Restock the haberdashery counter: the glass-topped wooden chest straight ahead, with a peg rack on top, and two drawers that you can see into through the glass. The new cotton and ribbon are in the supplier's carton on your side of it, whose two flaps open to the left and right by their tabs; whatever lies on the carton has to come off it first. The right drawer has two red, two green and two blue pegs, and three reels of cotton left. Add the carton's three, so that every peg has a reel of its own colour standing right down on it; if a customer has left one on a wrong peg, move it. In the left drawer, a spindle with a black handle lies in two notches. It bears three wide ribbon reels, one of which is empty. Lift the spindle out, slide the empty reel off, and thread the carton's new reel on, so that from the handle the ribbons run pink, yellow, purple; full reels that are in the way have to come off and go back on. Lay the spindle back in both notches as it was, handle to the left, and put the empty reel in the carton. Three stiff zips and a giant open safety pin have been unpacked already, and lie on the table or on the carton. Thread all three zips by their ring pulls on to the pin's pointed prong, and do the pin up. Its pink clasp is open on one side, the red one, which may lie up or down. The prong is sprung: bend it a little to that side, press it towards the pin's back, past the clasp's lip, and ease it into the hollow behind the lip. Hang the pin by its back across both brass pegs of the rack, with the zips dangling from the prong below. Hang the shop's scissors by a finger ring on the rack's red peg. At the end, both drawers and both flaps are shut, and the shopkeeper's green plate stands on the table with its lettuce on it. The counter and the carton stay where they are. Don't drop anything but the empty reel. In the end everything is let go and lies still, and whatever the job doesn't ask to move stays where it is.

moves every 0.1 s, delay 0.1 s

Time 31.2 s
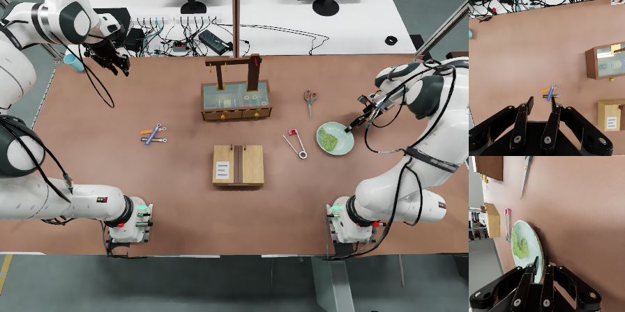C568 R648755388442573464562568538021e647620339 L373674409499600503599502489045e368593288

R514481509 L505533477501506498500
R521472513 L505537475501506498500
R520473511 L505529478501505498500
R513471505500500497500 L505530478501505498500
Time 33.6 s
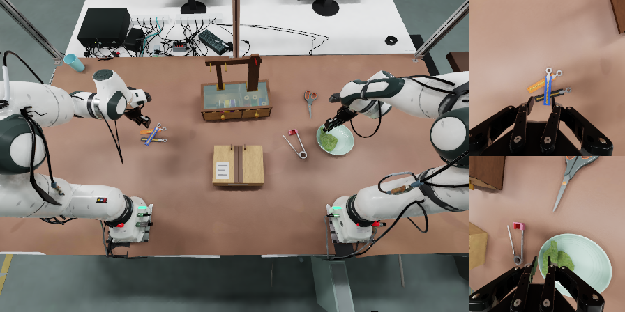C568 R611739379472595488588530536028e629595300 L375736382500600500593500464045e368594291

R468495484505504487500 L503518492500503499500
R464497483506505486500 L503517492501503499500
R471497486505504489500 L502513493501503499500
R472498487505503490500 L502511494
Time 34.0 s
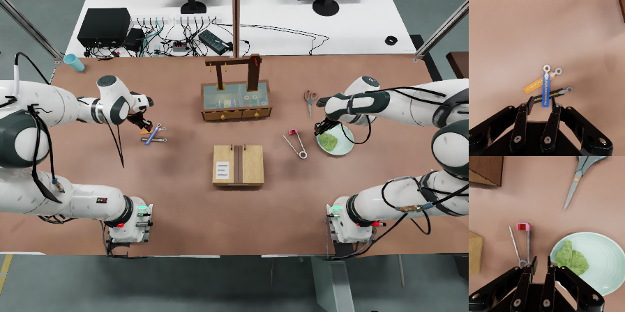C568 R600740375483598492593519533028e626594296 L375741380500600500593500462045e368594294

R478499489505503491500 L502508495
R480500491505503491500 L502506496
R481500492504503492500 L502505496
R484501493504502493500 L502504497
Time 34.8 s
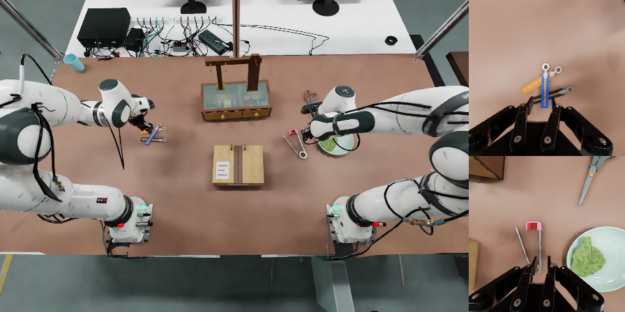C568 R589742369496600498596505529028e622594294 L375744379501600500592500462045e368595296

R493503500502501496500 L502501498
R492504500502501497500 L501501498
R492504500502501497500
R493503501502500497500
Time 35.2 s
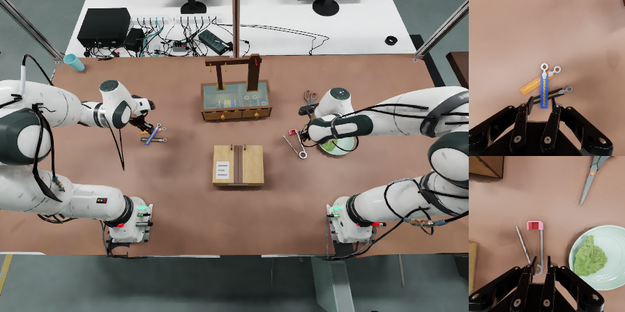C568 R587743368498600499596502528028e622594294 L376744379501600501592500460045e368595296

R494502501502500497500
R495501502
R496500503
R496500503
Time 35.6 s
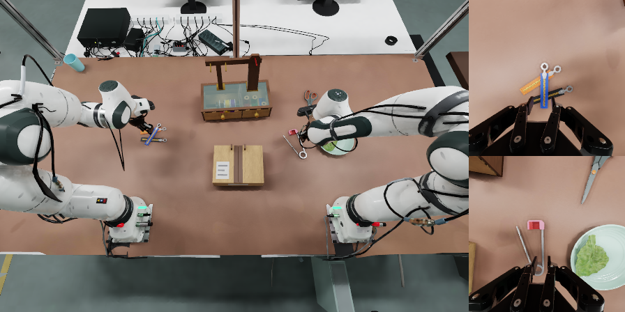C568 R586744368499600499596501527028e621594295 L376744379501600501592499461045e368595296

R497500503
R497500502
R497500502
R499500502
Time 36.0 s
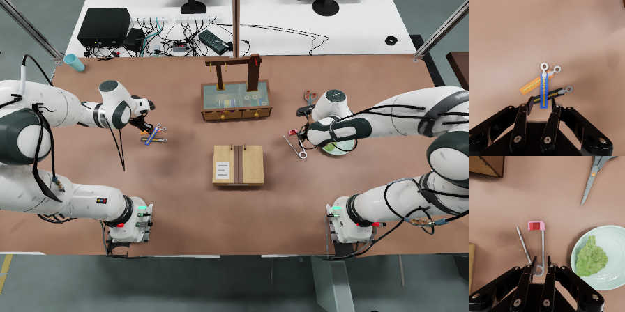C568 R586744368501600500596499528028e621594295 L376744379501600501592499461045e368595296

R500500502
R500500502
hold
hold
hold
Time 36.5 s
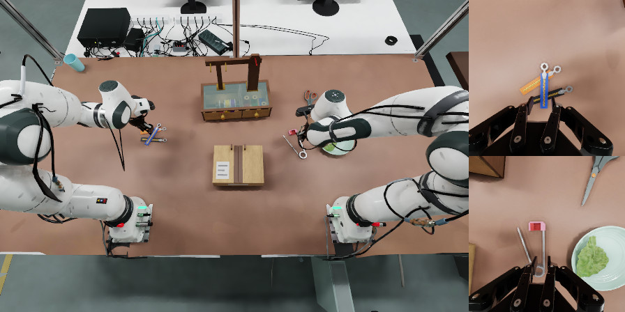C568 R585744368501600501596499528028e621594295 L376744379501600501592499461045e368595296

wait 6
R500503500 L500501500
R500506500 L500504500
R500516500 L501514500
R500523501 L501522500
R499527501 L501529499
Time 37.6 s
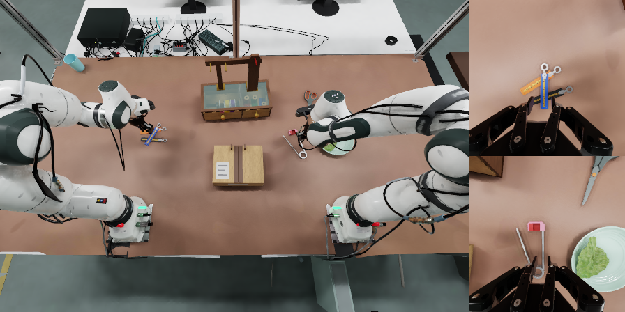C568 R585745369501600501596499528028e621595297 L376745379501600502592499461045e368595297

R499522500 L501528499
R499519500 L501528500
R499515501 L501525501
R499512502 L501522501
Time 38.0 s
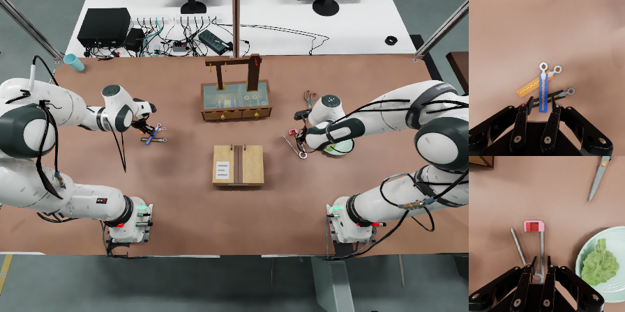C568 R586752368501600500596499528028e619597304 L376750379502600502592499461045e369596301

R499510502 L501520502
R499509502 L501519502
R498508501 L501517502
R498507501 L500516503
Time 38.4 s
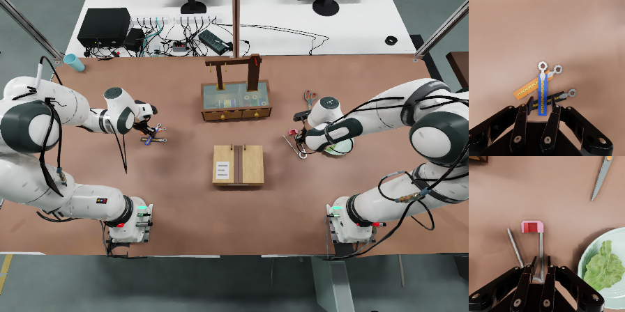C568 R586755369501600500596499528028e619598307 L376753378502600502592499461045e369597304

R498506501 L500515503
R499505501 L500515503
R499504501 L501514503
R499504501 L501514503
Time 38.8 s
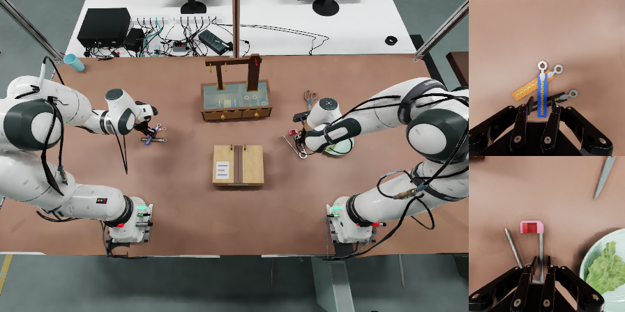C568 R586757369501600500596499528028e618599309 L376755378502600502592499461045e369598306

R498502501 L501512503
R498501501 L500511504
L500510504
L500510504
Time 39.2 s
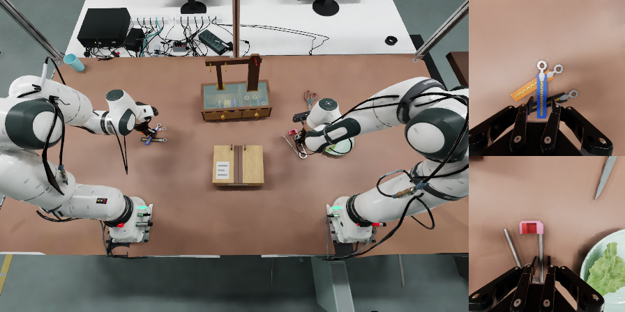C568 R585758369501600500596499528028e618599310 L376756378502600502592499461045e369598307

L500509504
L500507504
L500504503
L500501502
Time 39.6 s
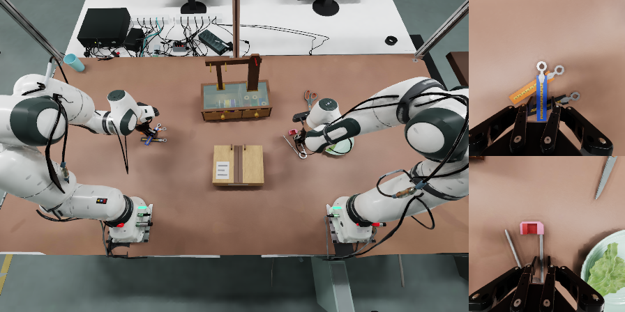C568 R585758369501600500596499528028e618599310 L376758379502600501592499460045e369599309

hold
L499499498
L499499498
L499499498
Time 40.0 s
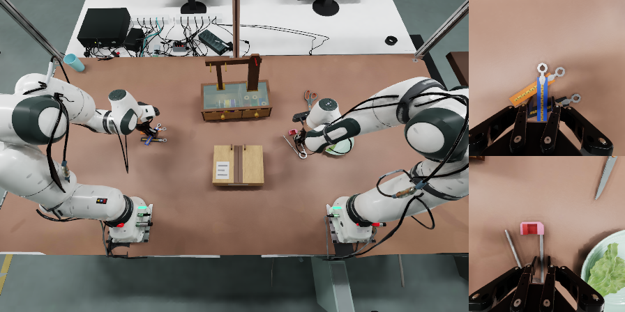C568 R585758369501600500596499528028e618599310 L376758380501600501592499461045e369600310

L500499498
L500499498
L500499498
L500499498
L500499498
L500499498
L500499498
L500499498
L500499498
L500499498
L500499498
L500499498
L500499498
R501501499500501500473 L500499498499500500460
R501501499500501500473 L500499498499500500460
R501501499500501500473 L500500498499500500460
R502499498499500500488 L498501499500500500474
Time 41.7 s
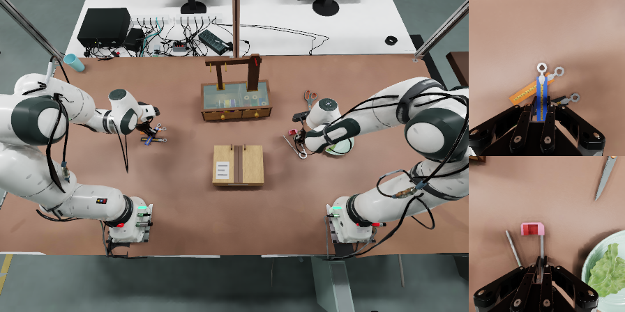C568 R585758369501600501596499527006e618599310 L377758379501600500592499460024e369600309

R502498498499500500494 L498501499500500500477
R502498498499500500494 L498501499500500500477
R501480498499500500494 L499483499500501500477
R500461498 L500464500
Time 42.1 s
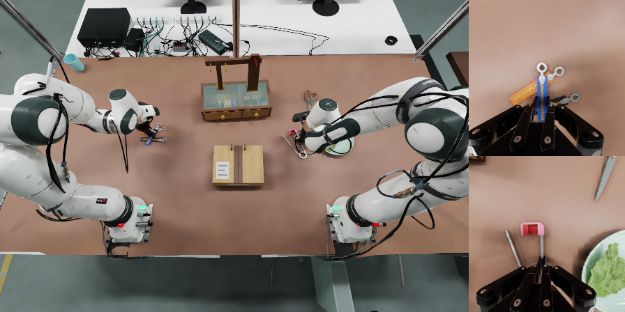C568 R585758369501600501596499527006e618599309 L377758379501600500592499460023e369599309

R489451500500497501494 L508458501504505498490
R477443504502493501494 L516455504508509496490
R473446504502492502494 L521462503509511495490
R466453503502491502494 L526472499509512494490
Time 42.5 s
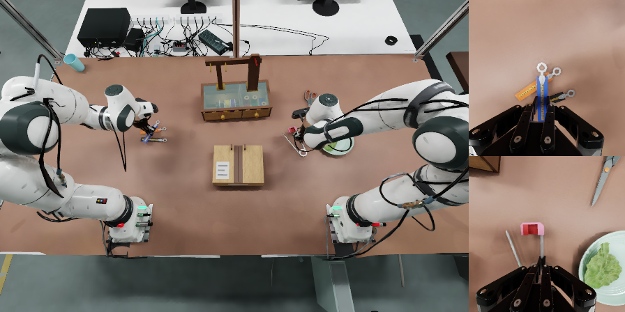C568 R581748371501600502595499530006e619597303 L378748380502600503590500456023e369596301

R462459503501489502494 L529479499510513493490
R458462504501488503494 L531482502511514493490
R468470502500491502494 L524486503509510494490
R467470503500491503494 L523486504509510494490
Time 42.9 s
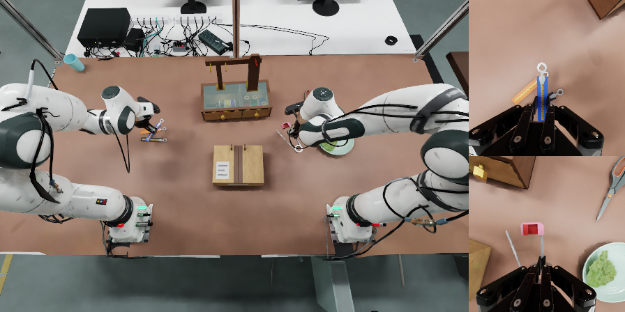C568 R571741372499600504593499538006e619595298 L384745379507599509584499446023e370594295

R466468503500491503494 L523484505509510494490
R460464504500489503494 L526483506510512493490
R468469502500491502494 L521484504508509495490
R466468502500491503494 L522484504509510495490
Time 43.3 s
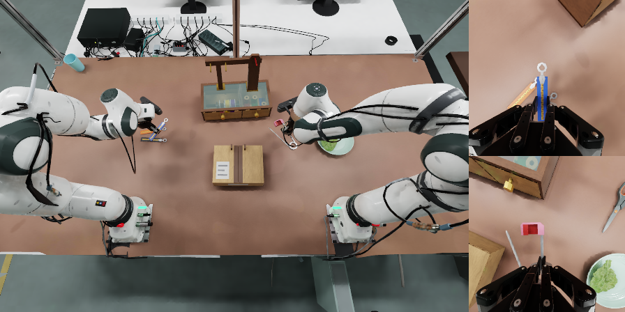C568 R562735374498600506589500545006e618595297 L390743379514598513579497438023e371594292

R464467502500490503494 L522483505509510494490
R459465503500489503494 L525482505510512493490
R467470501499491502494 L519484504509509494490
R465470502499491503494 L519484504509509494490
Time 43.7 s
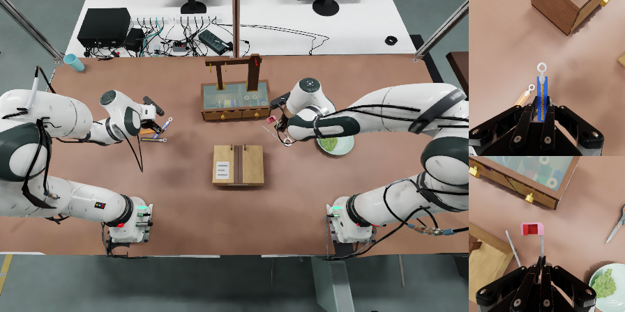C568 R553729375496600507585500552006e617595296 L396741380520596517572497431023e372594290

R463470503499490503494 L519483505509510493490
R457468504499488503494 L522482505510511493490
R465474502498490503494 L518483506508509494490
R462474503498490503494 L520482507508509494490
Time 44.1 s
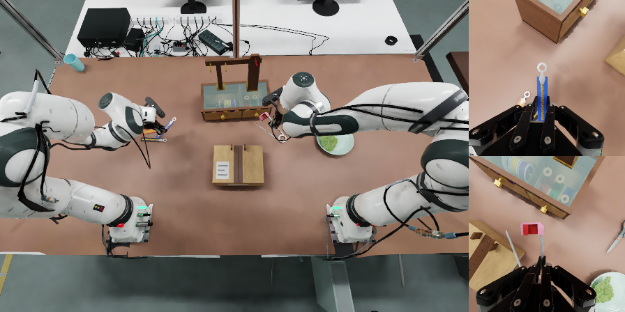C568 R544722377493599509581500559006e616595296 L401738379528594520565497424023e372593289

R460474504498489503494 L523481508508510492490
R455471505498488503494 L527480508509512490490
R463475503498490503494 L523482509507509492490
R462474503498490503494 L525480510507510491490
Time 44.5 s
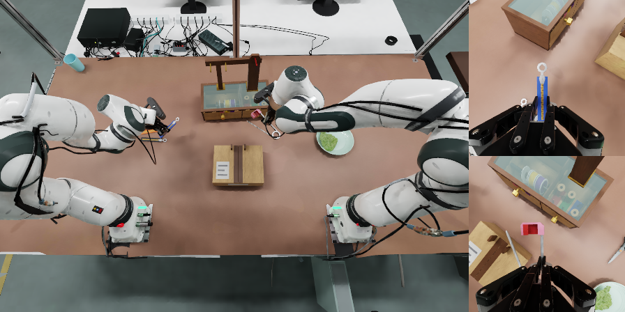C568 R533716378490599509575501566006e614596298 L407736379536591522556498417023e372593287

R461473504498489503494 L528479511507511490490
R456469504499488503494 L532478511508513488490
R464474503498490502494 L525481511507509491490
R462473503499489502494 L528479511508511489490
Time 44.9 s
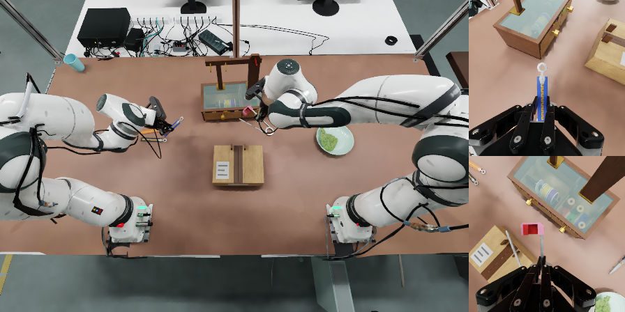C568 R524711380488599509570502571006e612597300 L412733379544587520547497412023e371593287

R461472505499488502494 L533477510508513487490
R466474505499489502494 L531478510508512488490
R467475504499490502494 L535476512508514486490
R470476504499490501494 L539475512508516485490
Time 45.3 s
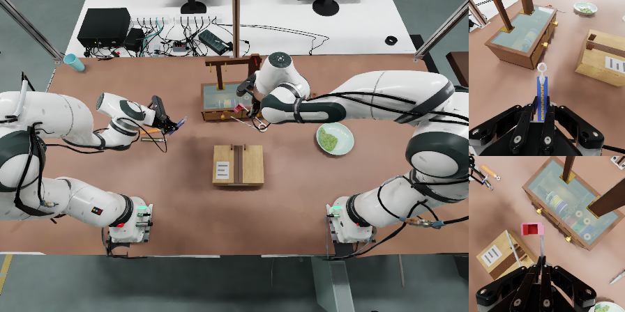C568 R515706381485598508564504577006e610599303 L420730379555582517535496406023e371593287

R475479503499491501494 L544473513508518482490
R479481502499493501494 L546474515507519481490
R486484501499494500494 L546477516506519481490
R491487499499495500494 L546480518505519482490
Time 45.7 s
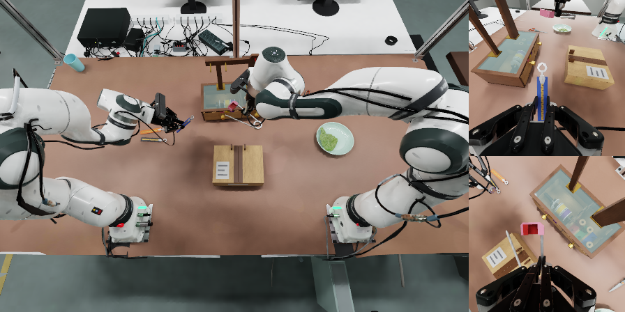C568 R509703382483598508560504580006e608600306 L431723377570571508515496401023e370593288

R493488498499496500494 L546483520504519482490
R494488498499496500494 L545484521504519481490
R495487498499496500494 L544485522503519481490
R495487498499496500494 L543485522502519481490
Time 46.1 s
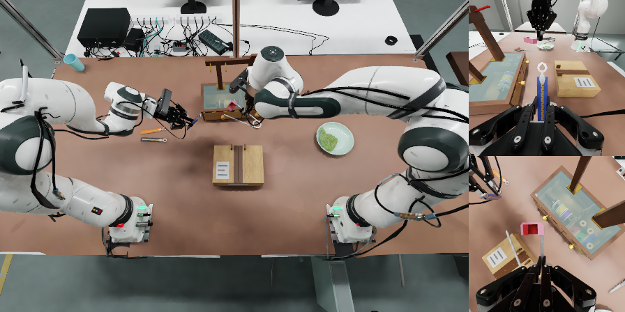C568 R508703382483598507560504580006e608600306 L444716377582557493494496400023e373595296

R495489498499497500494 L544487521501519482490
R497492499 L544489520500518483490
R499497499 L543496515501514488490
L539501512502509492490
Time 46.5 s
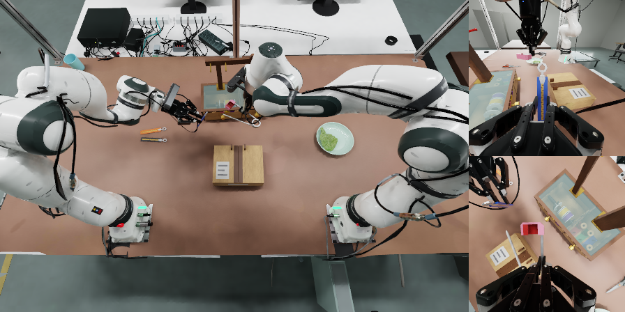C568 R507700382484598507557504582006e607600306 L456711378588542476475496403023e377599307

R502502500 L535503508503506494490
R501502500 L529501507503504495490
L525499508503502495490
L523499509503500496490
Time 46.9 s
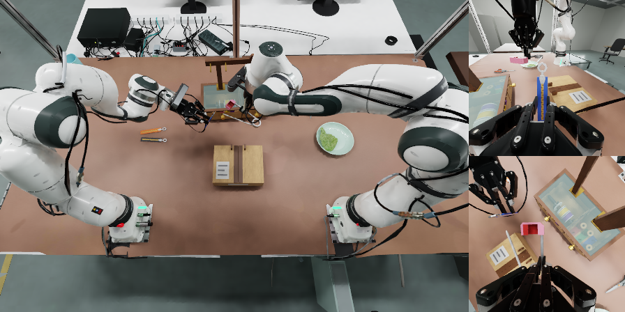C568 R507700382484598506557504582006e608600307 L464712377587539469468496405023e380602313

R499499498 L522499510503499496490
L522500510503499496490
L522500511503498496490
L520501513503498496490
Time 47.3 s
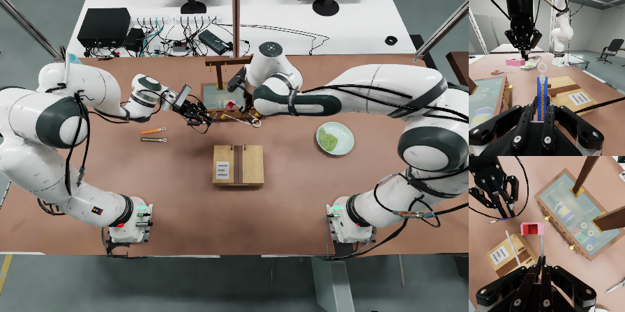C568 R507700382484598506557504582006e608600307 L466712375586538467466496406023e381603313

L520501514503497497490
L521502514504497497490
L520501515504497497490
L518501515504497497490
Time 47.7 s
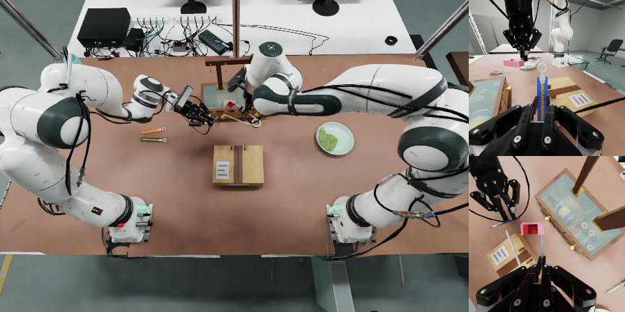C568 R507700382483598506557505582006e608600307 L468712374586538467466496406023e381603313

L516500516503497497490
L514500516503497497490
L514500516503497497490
L514500516503497497490
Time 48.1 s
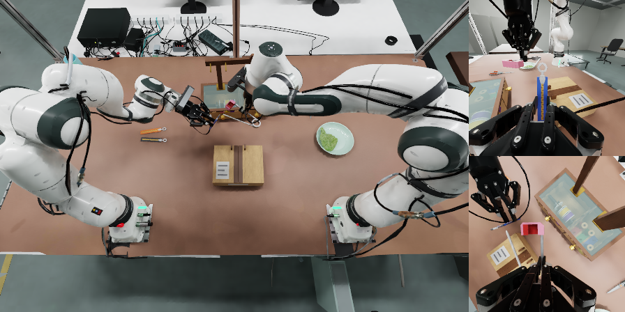C568 R507700382483598506557505582006e608600307 L469712375587538468466496406023e382603314

L512501513503498497490
L508502509502499498490
L503502505
L500501502
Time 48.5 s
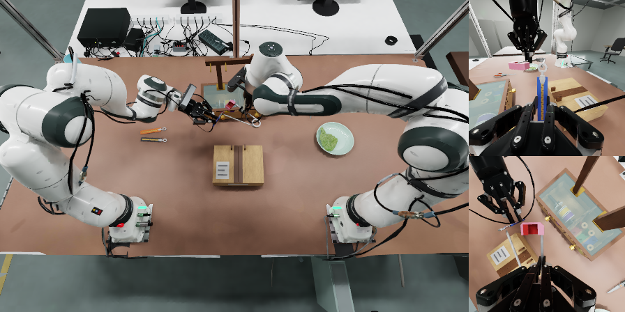C568 R507700382483598506557505582006e608600307 L472713378588537470468499405023e383604315

hold
L498498499
L498497499
L498497499
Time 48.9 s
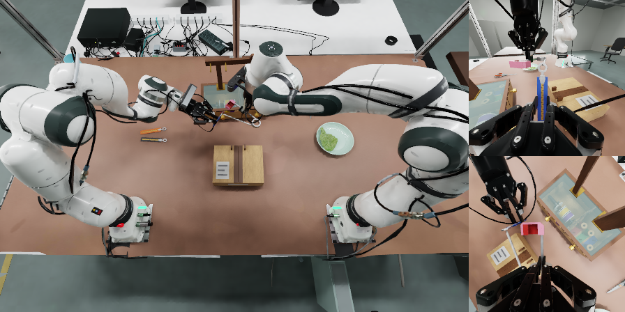C568 R507700382483598506557505582006e608600307 L473713378588537470468500405023e383605316

L498497499
L498497499
L498497499
L498497499
L498497499
L498498499
L498499499
L498500498
L498500498
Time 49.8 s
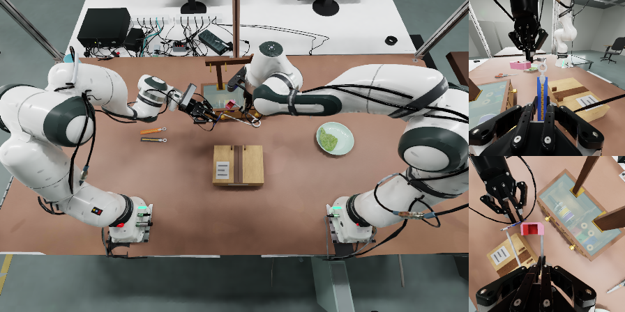C568 R507700382483598506557505582006e608600307 L473713379588537470468500405023e383604316

L498500498
L499500497
L499500497
L501501497
L504501498
L505501499
L506500500
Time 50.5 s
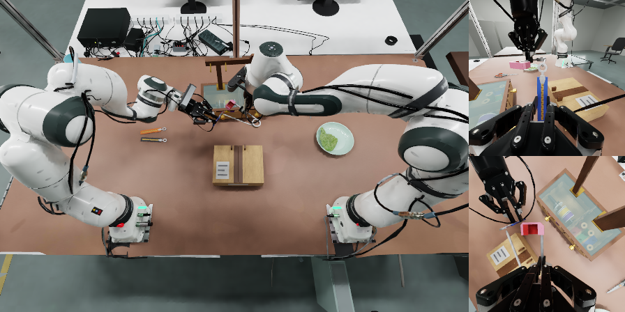C568 R507700382483598506557505582006e608600307 L473713378588537470468500405023e383604316

L506501500
L506501500
L505501500
L505501500
L506501500
L506501500
L506502501
L506503501
L506504501
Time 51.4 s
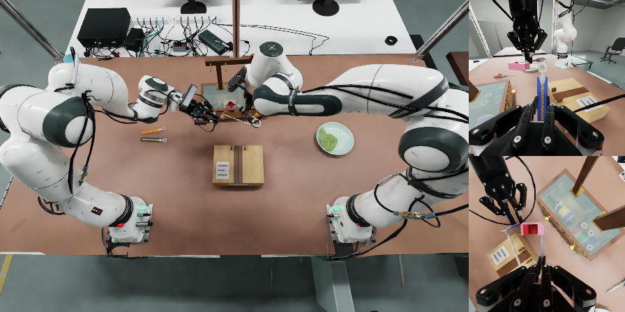C568 R507700382483598506557505582006e608600306 L474713378588537470468500405023e383604315

L506504500
L506505500
L506505500
L506506501
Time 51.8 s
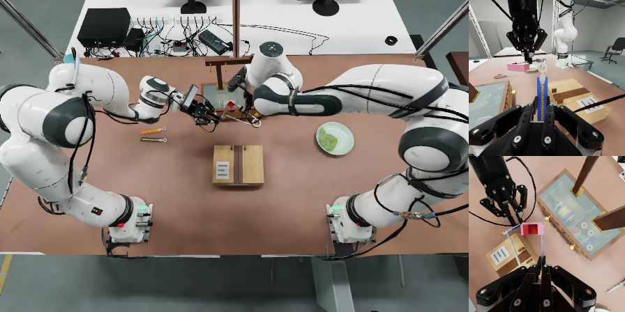C568 R507700382483598506557505582006e608600306 L475713377588537470468500405023e383604315

L505506501
L504506501
L503506502
L503506502
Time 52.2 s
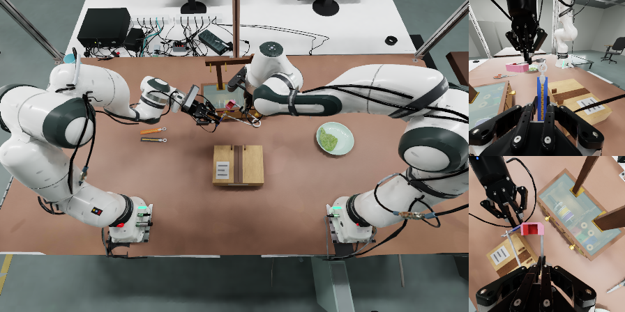C568 R507700382483598506557505582006e608600306 L476713377588537471468500405023e384604315

L502505502
L502504502
L501502503
L501501504
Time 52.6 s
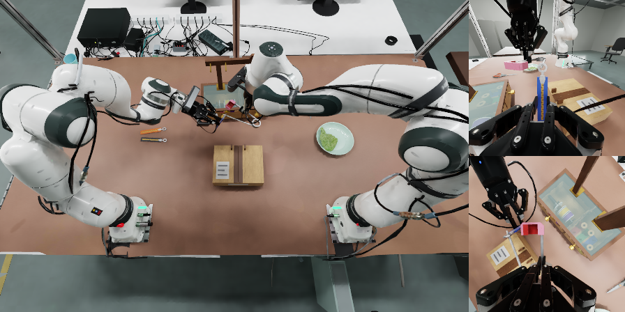C568 R507700382483598506557505582006e608600306 L476714376588537470468499405023e384605316

L501500504
L501500503
L500499501
hold
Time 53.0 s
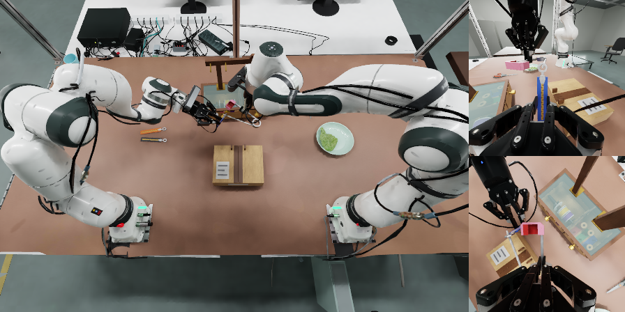C568 R507700382483598506557505582006e608600306 L477714377588537470468500405023e384605316

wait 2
L503500498500500499490
L507499496500500497490
L515501494499500495490
L522502492499500494490
